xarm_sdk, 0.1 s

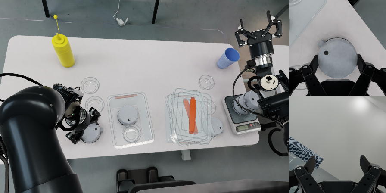R 644 -342 361, 96 13 24, -3 -82 57, 87. L 287 279 30, -17 -20 -97, -76 65 0, 83. Camera 138 200 851, 34 -18 -92, -7 -98 17
right.set_servo_cartesian([643.5, -341.6, 361.4, 67.3, -52.0, 115.8])
right.set_gripper_position(850)
left.set_servo_cartesian([286.9, 278.9, 30.4, -179.9, -15.0, -130.3])
left.set_gripper_position(806)

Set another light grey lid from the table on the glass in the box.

left.set_servo_cartesian([287.1, 278.7, 30.5, -179.9, -14.9, -130.3])
left.set_gripper_position(714)
